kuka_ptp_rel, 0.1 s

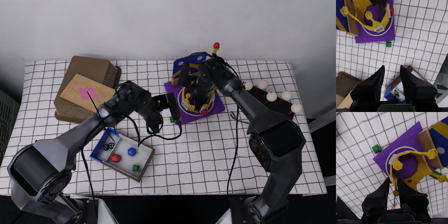R joints 25 112 -92 0 68 -48, 376 -125 126, 7 2 -100, 95 -29 6, 17. L joints -40 99 -80 -6 58 38, 294 28 160, 16 -22 -96, -96 -25 -10, 36. Camera 0 3 850, 41 -2 -91, -1 -100 1

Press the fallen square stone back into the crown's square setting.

R: PTP_REL {A1 -0.04, A2 -0.05, A3 0.05, A4 -0.01, A5 0.00, A6 -0.05}
R: GRIP(16.8)
L: GRIP(36.5)
